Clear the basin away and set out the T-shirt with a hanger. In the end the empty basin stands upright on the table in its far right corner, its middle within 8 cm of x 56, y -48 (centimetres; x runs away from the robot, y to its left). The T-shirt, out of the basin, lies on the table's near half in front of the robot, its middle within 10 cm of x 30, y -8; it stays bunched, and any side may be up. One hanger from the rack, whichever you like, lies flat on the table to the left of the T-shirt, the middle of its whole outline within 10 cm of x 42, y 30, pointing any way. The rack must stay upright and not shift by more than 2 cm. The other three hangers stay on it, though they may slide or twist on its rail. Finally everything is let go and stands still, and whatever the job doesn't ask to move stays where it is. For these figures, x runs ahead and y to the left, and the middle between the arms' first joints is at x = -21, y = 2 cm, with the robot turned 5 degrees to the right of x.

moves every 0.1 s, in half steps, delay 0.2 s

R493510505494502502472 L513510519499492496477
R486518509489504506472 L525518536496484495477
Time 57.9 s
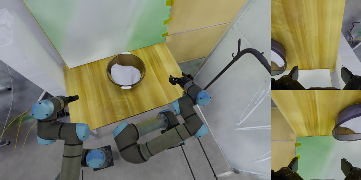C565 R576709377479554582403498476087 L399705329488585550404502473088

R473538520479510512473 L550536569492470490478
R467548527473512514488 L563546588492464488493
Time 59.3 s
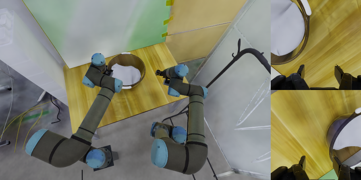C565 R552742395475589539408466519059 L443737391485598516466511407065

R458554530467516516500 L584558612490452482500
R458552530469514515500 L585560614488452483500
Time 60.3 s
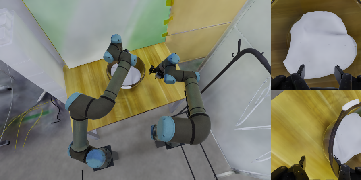C565 R542756402466593516417462541059 L471756428500600500521500402065

hold
L506520492
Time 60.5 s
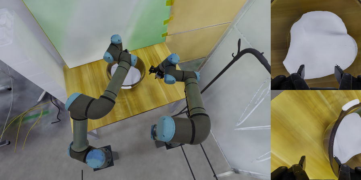C565 R542756402466593516417462541059 L471756428500600500521500402065

L509542482500502500500
L516576467
L522594460502504499500
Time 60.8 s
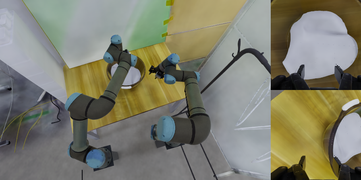C565 R542755402466593516417462541059 L471760426500600500521500402065

L523604458
L521600463
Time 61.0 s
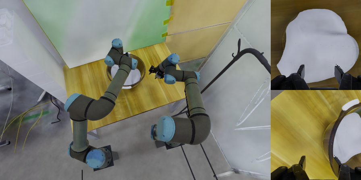C565 R542755402466593516417462541059 L473768423500600500520500402065

L513582476500502500500
L508570487
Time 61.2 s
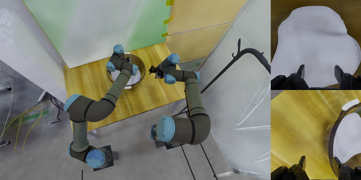C565 R542755402466593516417462541059 L475777419500600500520500402065

L503550497
L501544497
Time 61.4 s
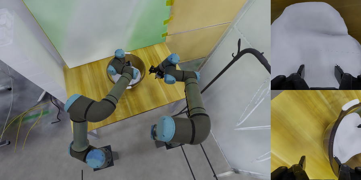C565 R542755402466593516417462541059 L475783418500600501519501402065

L502532499
L502530499
